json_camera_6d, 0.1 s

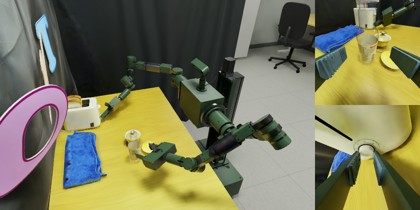R -366 76 1442, -65 72 -24, -15 19 97, 25. L -66 230 1087, -69 -4 73, 67 -42 61, 86. Base. Head 0 32. Camera 922, 0 -83 -56
{"right": {"position": [-0.366, 0.076, 1.442], "rotation": [-0.743, -0.669, 0.017, -0.152, 0.193, 0.969], "gripper": 0.025}, "left": {"position": [-0.066, 0.230, 1.087], "rotation": [-0.283, -0.905, -0.317, 0.670, -0.423, 0.610], "gripper": 0.086}, "base": [0.000, 0.000, 0.000], "head": [0.000, 0.561]}

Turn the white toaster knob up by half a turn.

{"right": {"position": [-0.366, 0.075, 1.443], "rotation": [-0.741, -0.671, -0.006, -0.157, 0.165, 0.974], "gripper": 0.016}, "left": {"position": [-0.066, 0.230, 1.087], "rotation": [-0.285, -0.905, -0.317, 0.670, -0.425, 0.609], "gripper": 0.086}, "base": [0.000, 0.000, 0.000], "head": [0.000, 0.560]}
